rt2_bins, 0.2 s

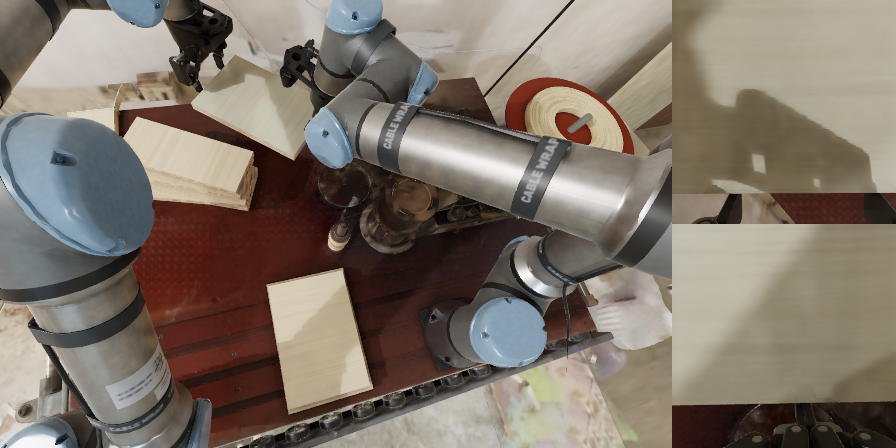R 513 -137 145, 8 9 -99, 75 -66 0, 0. L 706 84 132, -8 -9 -99, -75 66 0, 84. Camera 83 -1 748, 30 -19 -93, -24 -96 12

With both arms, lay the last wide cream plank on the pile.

0 119 128 132 128 128 124 254 122 126 132 128 128 125 12
